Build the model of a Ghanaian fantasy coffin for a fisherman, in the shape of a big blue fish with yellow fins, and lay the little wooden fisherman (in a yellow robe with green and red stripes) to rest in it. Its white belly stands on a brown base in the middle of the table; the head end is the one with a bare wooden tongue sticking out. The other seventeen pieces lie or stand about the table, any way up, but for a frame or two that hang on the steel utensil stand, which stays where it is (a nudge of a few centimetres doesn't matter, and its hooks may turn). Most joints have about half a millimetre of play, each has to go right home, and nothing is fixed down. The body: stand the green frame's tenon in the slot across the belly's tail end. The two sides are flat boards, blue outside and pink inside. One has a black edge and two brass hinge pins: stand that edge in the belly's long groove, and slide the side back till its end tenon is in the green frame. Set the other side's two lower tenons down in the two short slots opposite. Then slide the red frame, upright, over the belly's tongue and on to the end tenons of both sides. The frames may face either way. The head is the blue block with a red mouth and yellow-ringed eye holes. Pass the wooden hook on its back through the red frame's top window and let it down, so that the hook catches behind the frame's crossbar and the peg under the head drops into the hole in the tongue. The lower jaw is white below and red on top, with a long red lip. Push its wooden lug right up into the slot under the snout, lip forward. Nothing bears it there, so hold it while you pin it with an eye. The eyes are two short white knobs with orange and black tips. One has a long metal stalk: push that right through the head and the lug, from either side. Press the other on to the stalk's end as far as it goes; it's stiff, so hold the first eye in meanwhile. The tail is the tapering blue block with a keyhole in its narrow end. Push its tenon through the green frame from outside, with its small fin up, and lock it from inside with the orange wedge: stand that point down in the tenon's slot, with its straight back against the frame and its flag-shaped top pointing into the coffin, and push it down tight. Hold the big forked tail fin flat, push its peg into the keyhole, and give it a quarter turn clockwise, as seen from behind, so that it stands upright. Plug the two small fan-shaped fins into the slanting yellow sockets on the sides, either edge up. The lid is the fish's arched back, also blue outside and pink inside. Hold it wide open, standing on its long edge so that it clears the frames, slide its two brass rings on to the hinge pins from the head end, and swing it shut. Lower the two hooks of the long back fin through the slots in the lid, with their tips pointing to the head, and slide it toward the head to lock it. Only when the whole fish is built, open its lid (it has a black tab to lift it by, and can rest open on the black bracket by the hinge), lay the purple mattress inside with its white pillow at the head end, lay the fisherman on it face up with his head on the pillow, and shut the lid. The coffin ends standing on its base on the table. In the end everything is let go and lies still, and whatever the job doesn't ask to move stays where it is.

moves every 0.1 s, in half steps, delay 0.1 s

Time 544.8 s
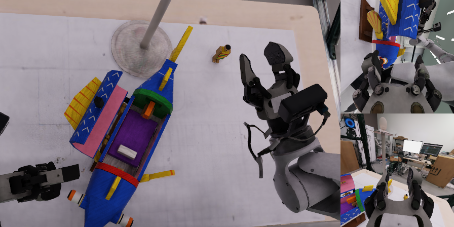C568 R577642326455478587589485543052e662604250 L507669272593524527524403503089e434596204

R519568525472528504500
R509540514485516503500
R507540514485516503500
R514556519479522504500
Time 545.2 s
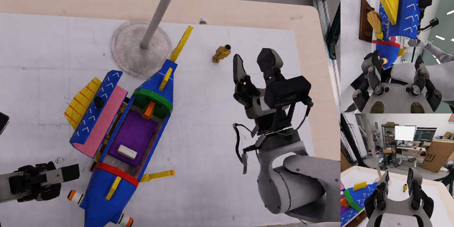C568 R581653330470492595595493529052e658609248 L507669272593524527524403503089e434596204

R507542514483516502500
R507544514485516503500
R512560519479522502500e466532486
R508548512483518502500e470528485 Le506506489
